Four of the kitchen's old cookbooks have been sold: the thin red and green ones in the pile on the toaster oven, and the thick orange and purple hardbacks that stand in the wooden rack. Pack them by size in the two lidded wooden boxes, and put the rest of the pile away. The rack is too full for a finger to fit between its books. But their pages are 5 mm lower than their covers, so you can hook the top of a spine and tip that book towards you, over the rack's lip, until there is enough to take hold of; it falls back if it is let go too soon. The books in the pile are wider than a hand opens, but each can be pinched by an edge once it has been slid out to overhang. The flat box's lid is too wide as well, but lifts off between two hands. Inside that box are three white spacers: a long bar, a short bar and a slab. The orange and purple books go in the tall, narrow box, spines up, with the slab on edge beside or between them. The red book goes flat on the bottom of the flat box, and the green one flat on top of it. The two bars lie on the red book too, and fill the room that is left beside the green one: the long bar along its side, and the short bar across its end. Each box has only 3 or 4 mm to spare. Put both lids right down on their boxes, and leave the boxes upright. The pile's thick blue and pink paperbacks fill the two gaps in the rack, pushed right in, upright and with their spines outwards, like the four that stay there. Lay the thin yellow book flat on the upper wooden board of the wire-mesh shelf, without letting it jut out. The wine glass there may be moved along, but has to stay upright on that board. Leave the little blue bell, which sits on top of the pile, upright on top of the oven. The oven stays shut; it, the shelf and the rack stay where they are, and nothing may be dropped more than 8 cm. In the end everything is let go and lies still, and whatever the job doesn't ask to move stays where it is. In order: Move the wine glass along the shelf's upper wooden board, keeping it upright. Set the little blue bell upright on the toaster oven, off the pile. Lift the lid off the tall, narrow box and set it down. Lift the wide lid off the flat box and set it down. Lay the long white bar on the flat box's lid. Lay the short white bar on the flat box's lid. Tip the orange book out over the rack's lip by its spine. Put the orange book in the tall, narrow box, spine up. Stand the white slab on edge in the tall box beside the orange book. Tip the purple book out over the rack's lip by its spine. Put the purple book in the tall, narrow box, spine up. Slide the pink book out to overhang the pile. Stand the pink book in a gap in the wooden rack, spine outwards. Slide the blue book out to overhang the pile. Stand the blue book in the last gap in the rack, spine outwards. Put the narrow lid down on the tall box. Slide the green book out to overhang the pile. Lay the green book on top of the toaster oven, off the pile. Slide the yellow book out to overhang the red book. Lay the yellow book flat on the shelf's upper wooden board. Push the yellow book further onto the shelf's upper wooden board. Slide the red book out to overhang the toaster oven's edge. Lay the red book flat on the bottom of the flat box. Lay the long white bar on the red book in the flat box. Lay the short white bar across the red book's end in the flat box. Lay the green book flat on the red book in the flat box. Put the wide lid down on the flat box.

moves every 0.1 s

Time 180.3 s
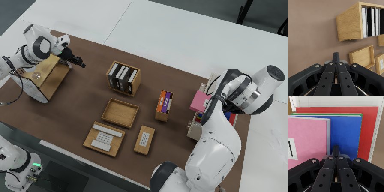C560 R587729360483598508589518458000e521665264 L403749446555584501575452454001e325664337

R503500502
R503500502
R502500502
R505487501
R507474499499500499500
R497464503498499493514
R486459506497499487506
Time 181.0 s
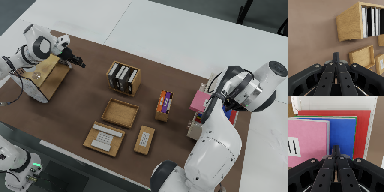C560 R590723361489599507590513458007e521665264 L403749446555584501575452454001e325664337

R467459515496500479514
R448459520496500474500
R438459523497499470518
R436459522498498469510
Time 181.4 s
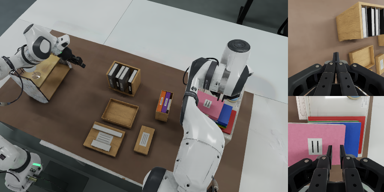C560 R578710369519598500589483458020e516664262 L403749446555584501575452454001e325664337

R438463520498498469518
R442466517497499469510
R446471514496499469517
R449472513495500468508
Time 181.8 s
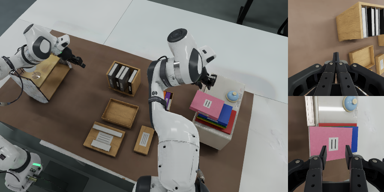C560 R562700376548588499581456461035e511663261 L403749446555584501575452454001e325664337

R457481511493500468513
R463490510492500468506
R473506507490499468509
R479519504488498468500
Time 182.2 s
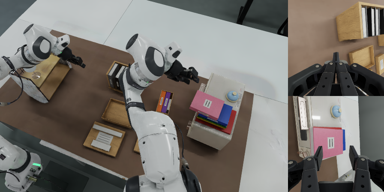C560 R548695380575566496561429466049e505664266 L403749446555584501575452454001e325664337

R488536495486497468505
R494547488485496467500
R500558480484495467500
R504564475483495468500
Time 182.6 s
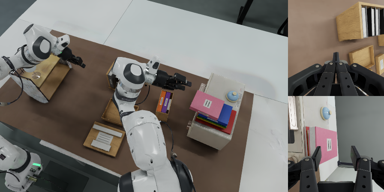C560 R544709381594533493531407481053e500666271 L403749446555584501575452454001e325664337

R505559474484495472500
R506551475486496475500
R505537479489497481500
R504526482491498485500
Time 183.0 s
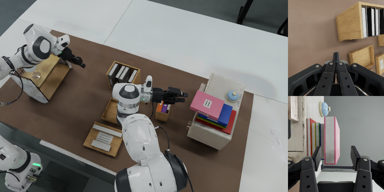C560 R545725376600508495508400495053e497668275 L403749446555584501575452454001e325664337

R503515486494499490500
R502508488496499493500
R501503490498500495500
R501500491498501497500
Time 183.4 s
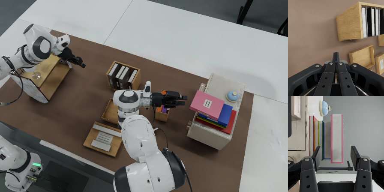C560 R545728375600502497502400499053e496669276 L403749446555584501575452454001e325664337

R501499491
R501499492
R502499492
R501499492
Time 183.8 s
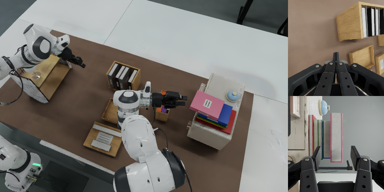C560 R545728374600501496501400499053e496669276 L403749446555584501575452454001e325664337

R501500493
R502500495
R502500497
R503499499
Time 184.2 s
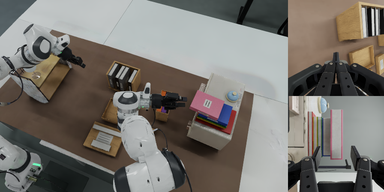C560 R545728373600500495500400501053e496669276 L403749446555584501575452454001e325664337

R502499500
R502499500
hold
hold
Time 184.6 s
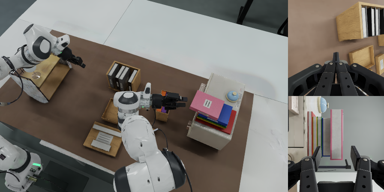C560 R545728373600499495499400501053e496669276 L403749446555584501575452454001e325664337

hold
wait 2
R509499500
R516499499
R522500499
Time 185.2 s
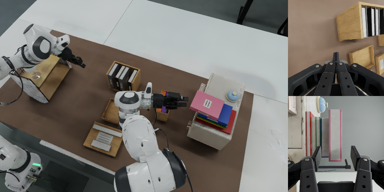C560 R547728373600499495499400500053e497669276 L403749446555584501575452454001e325664337

R518501499
R516502499
R513503499
R512503500
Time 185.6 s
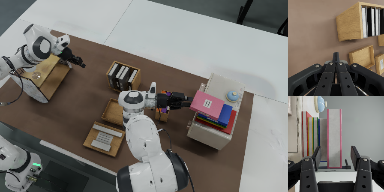C560 R552727372600499494499400500053e498669276 L403749446555584501575452454001e325664337

R513503500
R513503500
R513503499
R512503499
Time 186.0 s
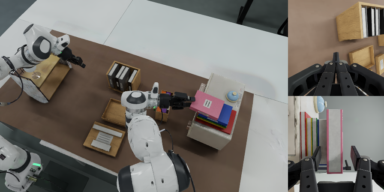C560 R555728372600499494499400500053e499668275 L403749446555584501575452454001e325664337

R509502500
R506502500
R504502500
R503503500
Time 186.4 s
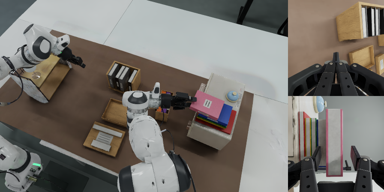C560 R556727372600499494499400500053e500668275 L403749446555584501575452454001e325664337

R502503500
R502503500
R502502500
hold
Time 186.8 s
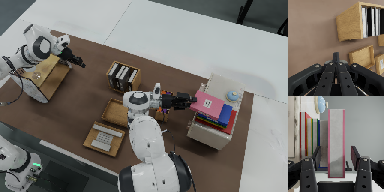C560 R557728372600500495500400501053e500668275 L403749446555584501575452454001e325664337

hold
hold
R498499500
R498499501
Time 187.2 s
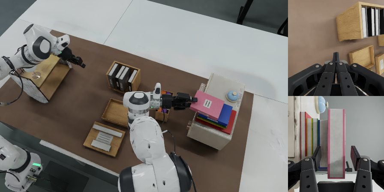C560 R557728372600500496500400500053e500668274 L403749446555584501575452454001e325664337

hold
hold
hold
hold
hold
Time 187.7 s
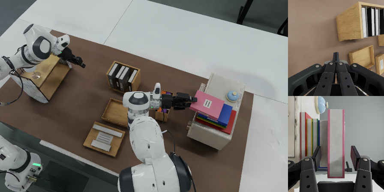C560 R557728372600500496500400500053e500668274 L403749446555584501575452454001e325664337

R500500500500500500460
R500500500500500500460
R500500500500500500460
R500500500500500500464
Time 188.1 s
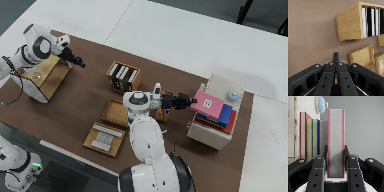C560 R557728372600500496500400500027e500668274 L403749446555584501575452454001e325664337

R500500500500500500473
R500500500500500500473
R500500500500500500473
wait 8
R494491502
R489483504
R480470511503498506490
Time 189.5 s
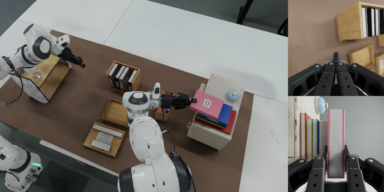C560 R556727373600501497501400500027e500667273 L403749446555584501575452454001e325664337

R473459517506497511490
R464449525510495521490
R459445529513493530490
R455443533515491536490
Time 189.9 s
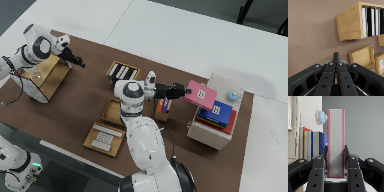C560 R546715381598519504520402491027e501665268 L403749446555584501575452454001e325664337

R454442536516490537490
R453446537516490537490
R452452539516490537490
R451463541515492536490
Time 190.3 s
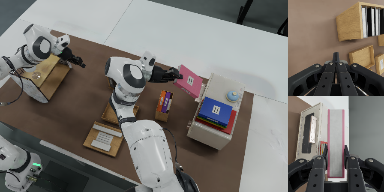C560 R534700389585549519552417480027e504663260 L403749446555584501575452454001e325664337

R452472542514493536490
R454484543513495535490
R454492544513496535490
R453505545512498534490
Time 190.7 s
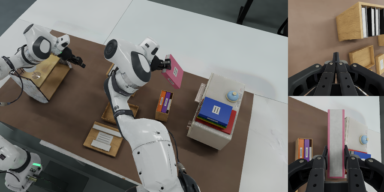C560 R518692399557574536582449474027e504663261 L403749446555584501575452454001e325664337

R452514547511499534490
R451527546510502534490
R450536546510504534490
R449546544509506535490
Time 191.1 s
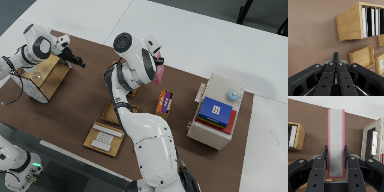C560 R505698408533584543593477473027e504664263 L403749446555584501575452454001e325664337

R448553542508507535490
R449558539507507536490
R450559537506507536490
R456551532506507532490
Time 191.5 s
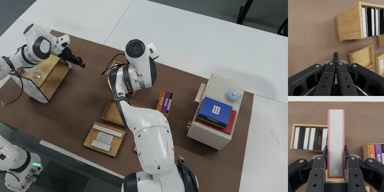C560 R489714419505587549594512469027e503665269 L403749446555584501575452454001e325664337

R462543528505507528490
R470532522504506522490
R476523518503505518490
R483514514502504513490
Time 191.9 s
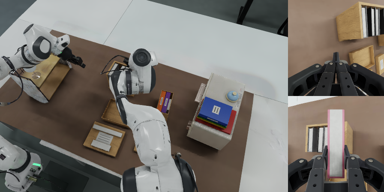C560 R479726425487584553587535466027e502667273 L403749446555584501575452454001e325664337

R488509512501503510490
R492505510501502508490
R494502509501501506490
R496502508501501505490
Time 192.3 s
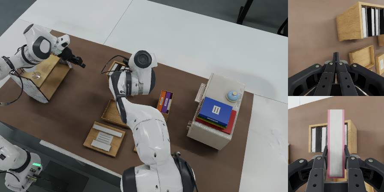C560 R478727425485583554585539465027e502667273 L403749446555584501575452454001e325664337

R496502508501501504490
R496502508500501504490
R496502508500500504490
R497502507500500503490
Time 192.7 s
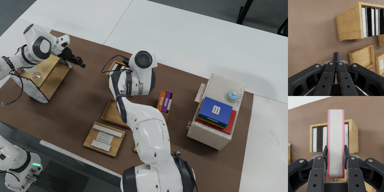C560 R477728426483582554584541464027e502667274 L403749446555584501575452454001e325664337

R498501507
R499499506
R498498505
R498498503
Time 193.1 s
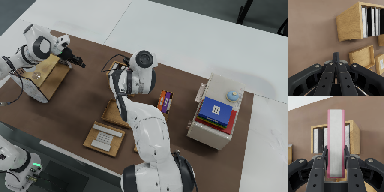C560 R477728427482582554584542464027e502668275 L403749446555584501575452454001e325664337

R499498501
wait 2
R501501498
R501501498
R500501498
R501501498
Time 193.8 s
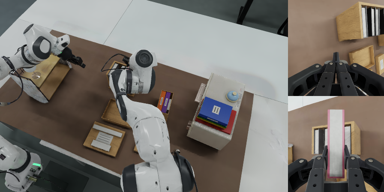C560 R477728428482582555584542465027e502668275 L403749446555584501575452454001e325664337

R501501498
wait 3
R501503499
R500507499
R500510499
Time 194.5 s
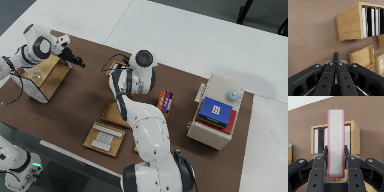C560 R477728427482582554584542465027e502668275 L403749446555584501575452454001e325664337

R500512499
R500513499
R500513500
R500511500
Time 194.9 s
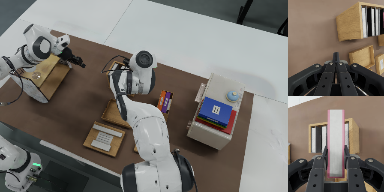C560 R477731427482583553584541464027e502668276 L403749446555584501575452454001e325664337

R500507501
R500505501
R500502501
R500502501
hold
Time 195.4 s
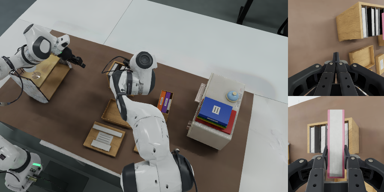C560 R477733427482583553584541464027e502668276 L403749446555584501575452454001e325664337

hold
hold
hold
hold
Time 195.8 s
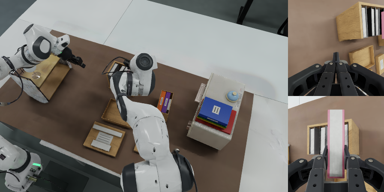C560 R477733428482582554584542464027e502668276 L403749446555584501575452454001e325664337

R499499499
R499498498
R499498498
R499498498
R500498498
R500498499
R500498499
R503499497
R506499496
R507499496
R507500496
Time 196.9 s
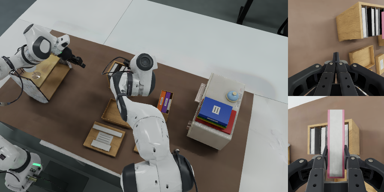C560 R477733428482582554584542465027e502668276 L403749446555584501575452454001e325664337

R505500496
R503501496
R502501497
R502501497
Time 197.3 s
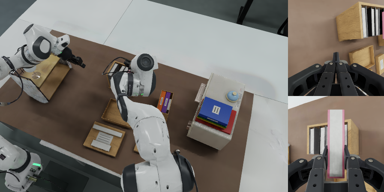C560 R478733427482582554584542465027e502668275 L403749446555584501575452454001e325664337

R502501498
R502501498
R502501499
R502501499
R502501499
R502501499
R502501499
R502501499
R502501499
R502501499
R498501501498500496490
R494501502496500492490
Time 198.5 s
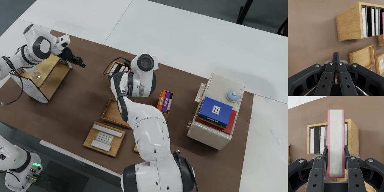C560 R478733427482582554584542465027e502668275 L403749446555584501575452454001e325664337

R491501504495500488490
R488502506493501486490
R487503510493502485490
R487504515493502484490
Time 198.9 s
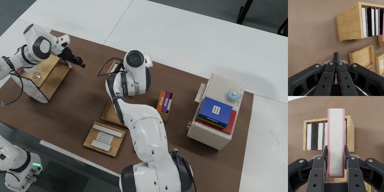C560 R475732425490586551588532465027e501668275 L403749446555584501575452454001e325664337

R488505519493502484490
R488506520493502484490
R492507519495503487490
R493509519496503488490
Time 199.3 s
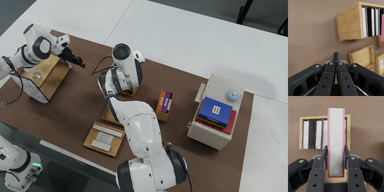C560 R471732426501589545592517464027e498671281 L403749446555584501575452454001e325664337

R494509519497503489490
R495509518497503489490
R495509517498503489490
R495510517498503489490
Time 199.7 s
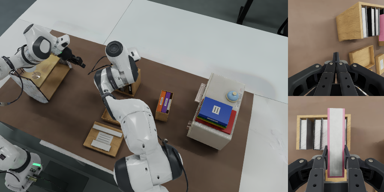C560 R469733427506591542593510464027e495673284 L403749446555584501575452454001e325664337

R495510517498503489490
R496508516499503491490
R498507515500504493490
R500505514501504494490
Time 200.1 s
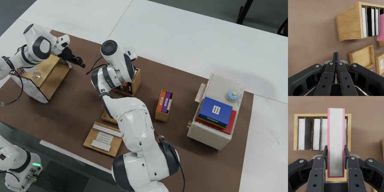C560 R468735428510591540593505464027e493675287 L403749446555584501575452454001e325664337

R500503513501503495490
R500501512501503495490
R500501512501503495490
R501501512501503496490
